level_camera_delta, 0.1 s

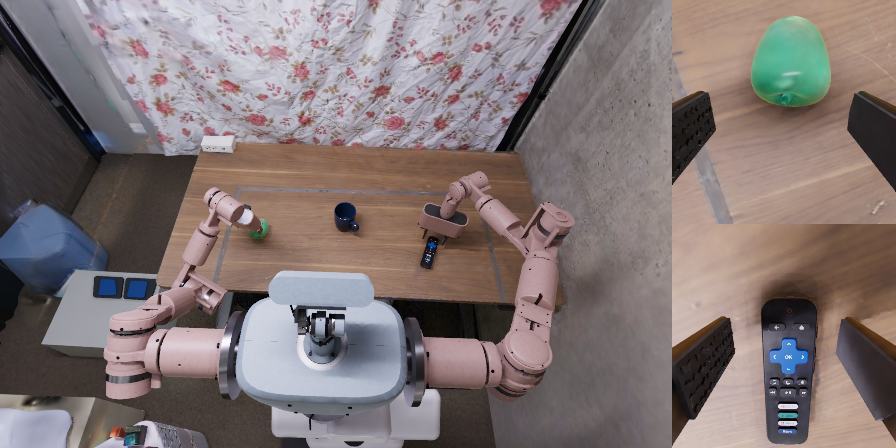R 388 1203 717, 3 100 8, 93 0 -37, 65. L -306 1153 728, 11 95 29, 94 0 -34, 81. Camera 1248, 1 84 54, 100 -1 0

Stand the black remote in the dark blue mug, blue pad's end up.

R501512499500500500501 L500504498500500500501
